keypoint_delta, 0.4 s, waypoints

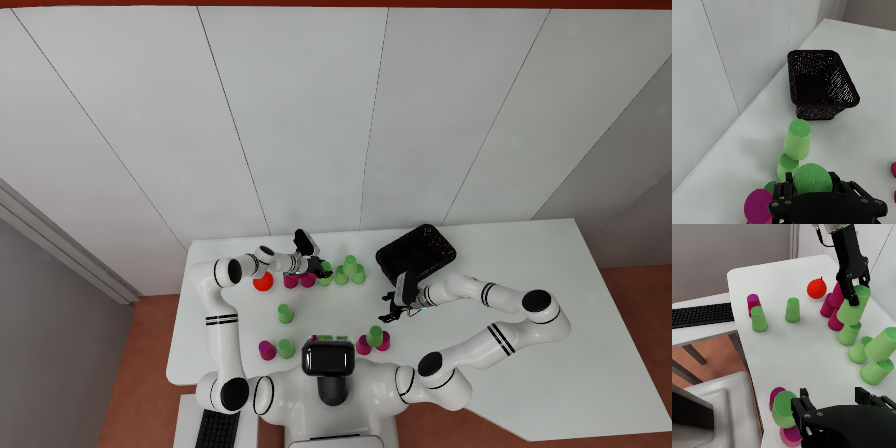R 131 1179 432, -57 81 13, 22 0 97, 61. L -66 1214 596, 52 80 31, 52 0 -86, 45. Camera 1431, -2 84 54, 100 2 0

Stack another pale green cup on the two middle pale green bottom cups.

R515519467500498486491499497 L519516532491500516498500495
